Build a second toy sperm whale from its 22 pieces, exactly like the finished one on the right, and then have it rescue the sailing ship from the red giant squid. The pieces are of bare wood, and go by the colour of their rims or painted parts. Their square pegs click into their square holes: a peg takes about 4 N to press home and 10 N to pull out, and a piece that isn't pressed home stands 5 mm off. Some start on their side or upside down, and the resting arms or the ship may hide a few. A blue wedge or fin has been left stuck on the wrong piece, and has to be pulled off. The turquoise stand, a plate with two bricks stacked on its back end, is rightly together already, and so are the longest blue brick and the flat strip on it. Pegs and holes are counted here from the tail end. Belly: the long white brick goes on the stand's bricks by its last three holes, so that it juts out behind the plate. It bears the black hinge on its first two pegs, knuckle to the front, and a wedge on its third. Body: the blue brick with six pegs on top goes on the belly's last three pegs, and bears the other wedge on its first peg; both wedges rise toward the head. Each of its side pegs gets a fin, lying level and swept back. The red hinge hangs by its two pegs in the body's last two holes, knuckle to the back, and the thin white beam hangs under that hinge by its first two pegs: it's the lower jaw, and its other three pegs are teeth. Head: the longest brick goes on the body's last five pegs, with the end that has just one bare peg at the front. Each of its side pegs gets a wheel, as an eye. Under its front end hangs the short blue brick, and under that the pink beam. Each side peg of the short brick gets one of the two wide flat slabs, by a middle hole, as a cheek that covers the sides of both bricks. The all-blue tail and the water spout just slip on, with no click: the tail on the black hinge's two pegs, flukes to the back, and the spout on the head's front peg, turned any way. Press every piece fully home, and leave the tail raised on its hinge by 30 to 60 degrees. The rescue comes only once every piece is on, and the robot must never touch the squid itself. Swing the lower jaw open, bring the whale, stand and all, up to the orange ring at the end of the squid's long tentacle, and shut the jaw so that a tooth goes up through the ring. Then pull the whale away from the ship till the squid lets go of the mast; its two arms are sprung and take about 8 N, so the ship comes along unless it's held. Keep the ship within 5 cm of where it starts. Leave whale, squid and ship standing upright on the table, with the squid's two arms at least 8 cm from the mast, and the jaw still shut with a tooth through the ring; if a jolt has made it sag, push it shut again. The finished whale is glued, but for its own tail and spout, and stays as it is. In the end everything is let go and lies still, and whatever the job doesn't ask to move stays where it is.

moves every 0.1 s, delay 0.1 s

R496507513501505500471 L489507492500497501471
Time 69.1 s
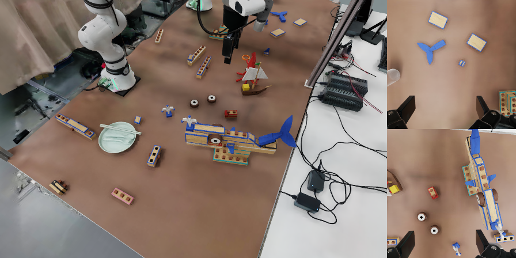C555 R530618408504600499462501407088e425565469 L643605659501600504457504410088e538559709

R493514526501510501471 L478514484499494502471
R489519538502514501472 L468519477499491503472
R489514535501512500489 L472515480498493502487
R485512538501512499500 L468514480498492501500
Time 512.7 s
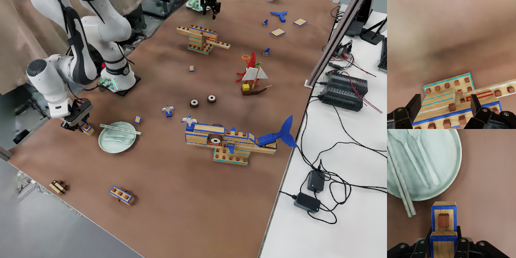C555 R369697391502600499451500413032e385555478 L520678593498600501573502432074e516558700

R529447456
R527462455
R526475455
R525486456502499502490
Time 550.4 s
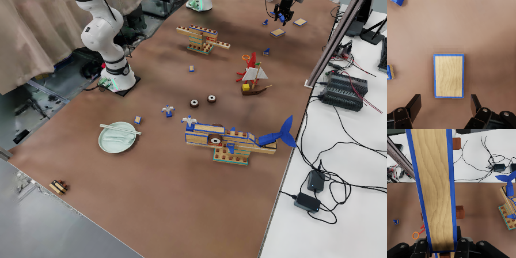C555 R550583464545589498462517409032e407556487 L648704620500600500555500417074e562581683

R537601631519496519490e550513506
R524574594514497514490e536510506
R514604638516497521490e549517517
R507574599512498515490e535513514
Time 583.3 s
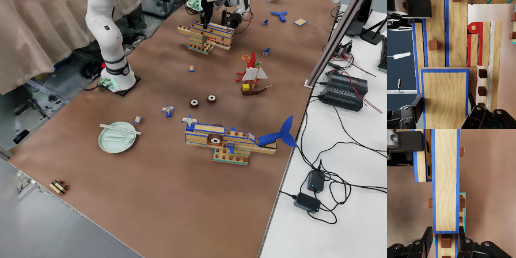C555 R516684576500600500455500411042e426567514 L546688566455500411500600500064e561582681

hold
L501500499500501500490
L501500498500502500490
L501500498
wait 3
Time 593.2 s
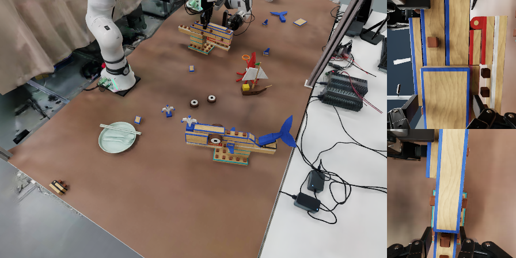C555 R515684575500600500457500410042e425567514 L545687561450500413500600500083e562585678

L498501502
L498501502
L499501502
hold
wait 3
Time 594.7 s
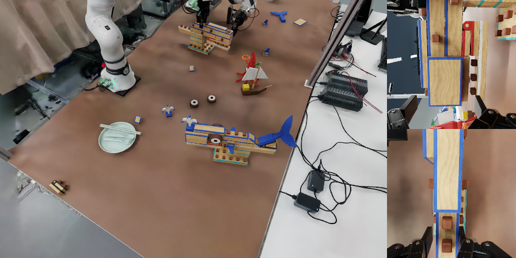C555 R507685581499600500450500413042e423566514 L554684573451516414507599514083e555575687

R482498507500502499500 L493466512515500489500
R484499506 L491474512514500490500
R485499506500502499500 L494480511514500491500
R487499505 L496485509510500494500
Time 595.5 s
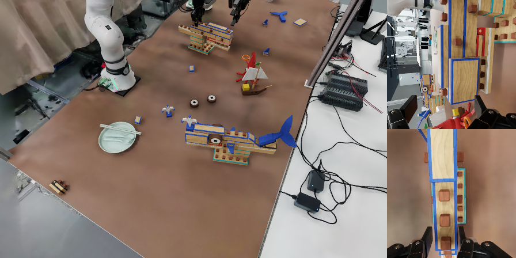C555 R502685584499600500448500415042e420564514 L553673574453538420519592533083e537562695

R497499500 L498487507508499495500
R497498499 L498486506507499495500
R498499499 L497487506506500495500
R499499498 L498491506504500496500
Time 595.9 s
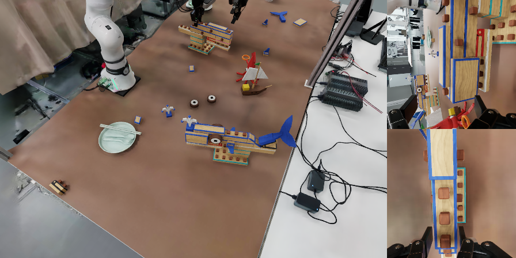C555 R501684584499600501448500415042e420564514 L553670575455545423522589539083e534561697

R501500498 L498494506503500497500
R502500498 L498497506
R502500499 L498498506
R502500499 L498498506
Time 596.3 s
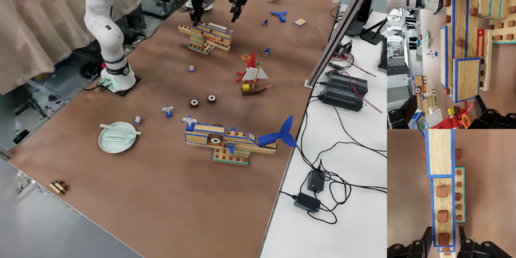C555 R501684583500600501448500415042e419564513 L553670575455547424523588541083e532560698

L498497505
L498497504
L499498503
hold
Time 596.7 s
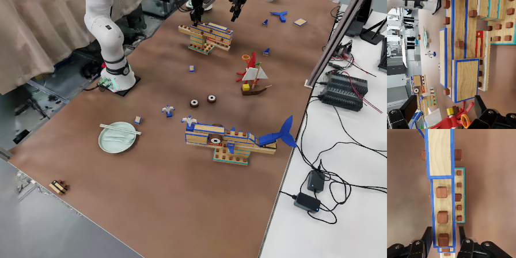C555 R501684583500600500448500415042e419564513 L552669576456548424524588542083e531559699

hold
hold
hold
hold
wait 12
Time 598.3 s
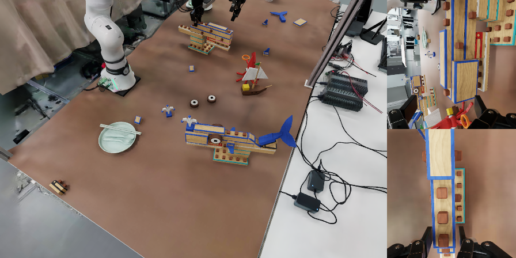C555 R502684583500600500448500415042e419564513 L552669576456548424524588542083e530559699

L501500498
L501499497499501499500e502501499
L502498495498504496500e504502497
L503499491496509492500e508503493
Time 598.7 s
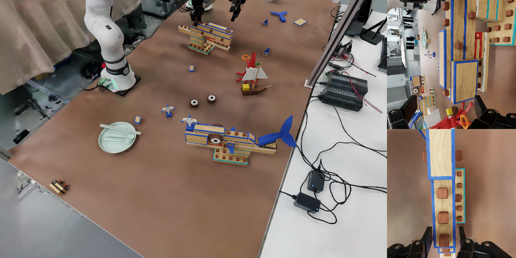C555 R502684583500600500448500415042e419564513 L552669576455549425526587541083e531560699

L505500487493515486500e512506489
L507502482491521481500e517509484
L508504479488526477500e521512480
L510507476487531473500e524515476
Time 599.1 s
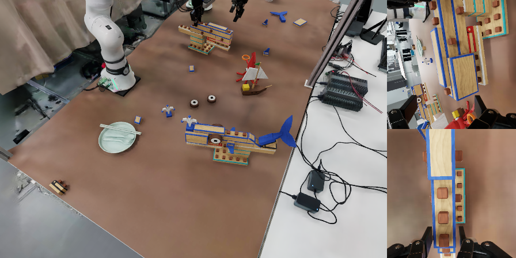C555 R502684583500600500448500415042e419564513 L555670573451554431551581528083e535562695

L514511475485536470500e526518472
L519515475484540467500e527522469
L525519475484544465500e528525466
L530524476484547464500e527528464
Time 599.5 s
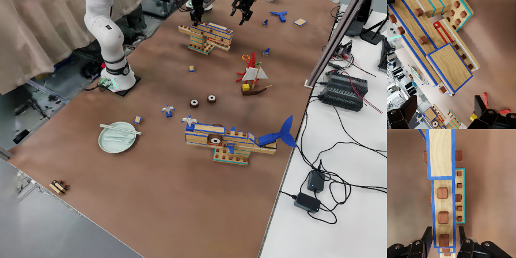C555 R502684583500600500448500415042e419564513 L562675568448565445581558491083e542567688

L535529478485549463500e526531462
L541533480486552463500e524534461
L545535482488553464500e521536461
L549536485490554465500e519538462
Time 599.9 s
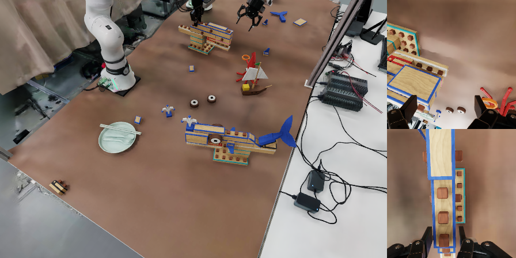C555 R502684583500600500448500415042e419564513 L574684565453579461583524449083e548574680

L553536487493554466500e516539463
L555534489496554467500e513539465
L555531491499553469500e510539467
L554526492502550472500e507538469
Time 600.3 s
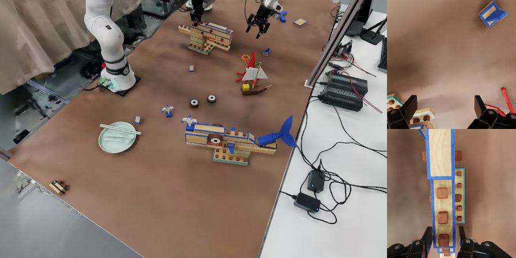C555 R502684583500600500448500415042e419564514 L591696563470593479548496412083e552584670

L552522493504546475500e505537472
L548517494506542478500e503534475
L543512494507537481500e502531478
L535508495507531485500e501526482
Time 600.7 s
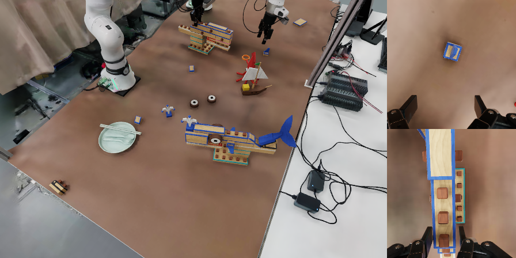C555 R502684583500600500448500415042e420564514 L607703563490599493505494400083e554593663

L527504496506525489500e500521486
L518501497505517493500e500515490
L510498498503511496500e499509494
L504496499502506499500
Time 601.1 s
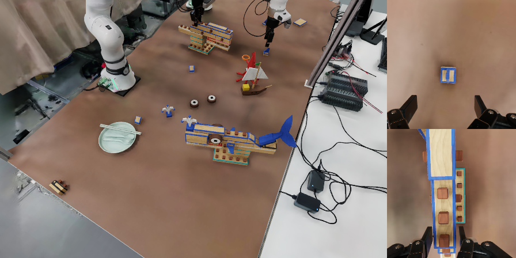C555 R502684583500600500448500415042e420564514 L614705562500600499485499401083e554598660

L500495501502504500500
L499495501502503501500
L499496502502503501500
L498496501502503501500
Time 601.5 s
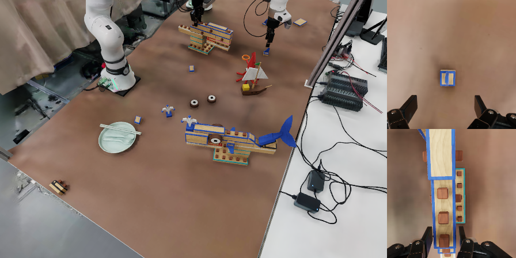C555 R502684583500600500448500415042e420564514 L615705562500600500483500401083e554599660

L499497501
L499498500
hold
hold
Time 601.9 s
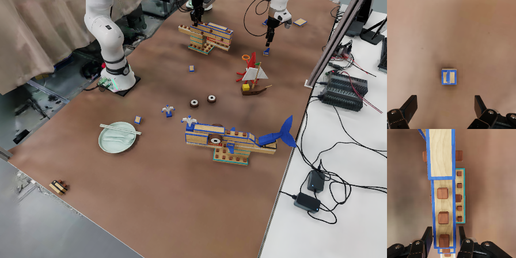C555 R502684583500600500448500415042e420564514 L615704562500600501482501402083e554599659

hold
hold
hold
hold
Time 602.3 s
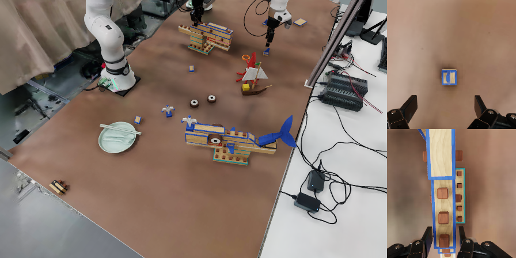C555 R502684583500600500448500415042e420564514 L615704562500600501482501402083e554600659

hold
L503514498499499501476
L507526497499499501476
L511534496499499501476
L510529495498499500491
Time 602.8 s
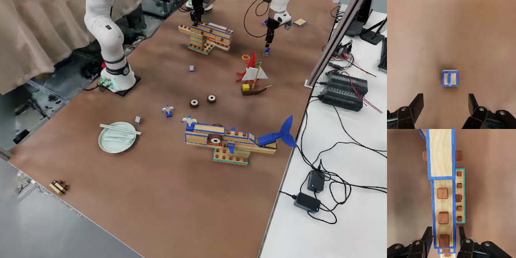C555 R502684583500600500448500415042e420564514 L616710563500600503482502402059e555603658

L508526493
L506522493
L504515494
L503514495
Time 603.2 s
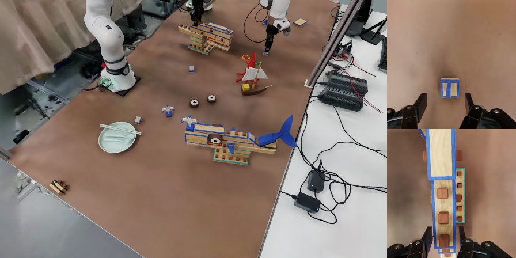C555 R502684583500600500448500415042e420564514 L617716563500600502482502402059e556607657

L503513496
L503512496
L503511496
L503511496
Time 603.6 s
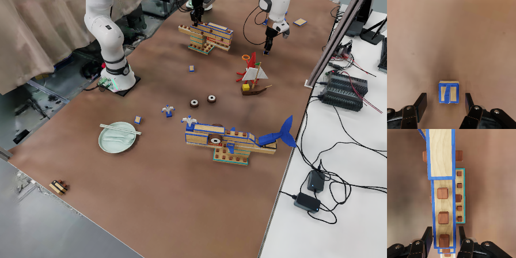C555 R502684583500600500448500415042e420564514 L617720563500600502482502402059e557609656

L503510496
L503509496
L503507496
L503506496
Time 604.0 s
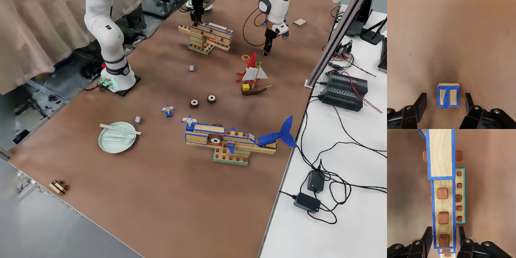C555 R502684583500600500448500415042e420564514 L617723563500600502482502402059e557610656

L503504496
L503502496
L503501496
L503501496
